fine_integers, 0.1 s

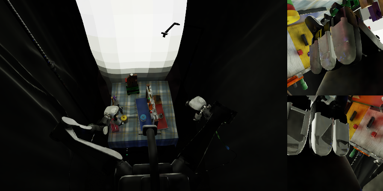R 362 -324 124, -6 46 -89, -94 -33 -11, 86, tips 37 132 72, 41 18 87, 26 79 3, 39 82 -12, 57 74 -22. L 357 177 60, 0 -70 -71, 100 1 0, 60, tips 20 -116 83, 22 -34 89, 19 -76 14, 35 -76 4, 52 -75 -7. Camera -126 46 1162, 52 -3 -85, -4 -100 1
36158,-32407,12398,-22619,15600,4485,8594,3689,13157,7187,4085,1846,8726,2584,7939,343,3908,8186,-1205,5670,7366,-2157,35686,17720,6026,17568,17670,-7232,5996,2015,-11579,8295,2229,-3363,8940,1876,-7609,1436,3507,-7551,354,5182,-7492,-695

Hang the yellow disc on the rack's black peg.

36173,-32389,12402,-22622,15588,4487,8822,3693,13112,7195,4095,1889,8725,2584,7939,343,3906,8185,-1208,5664,7364,-2165,36191,16847,5608,17491,17608,-7366,6562,2025,-11536,8293,2235,-3406,8931,1876,-7609,1435,3509,-7551,357,5182,-7492,-695
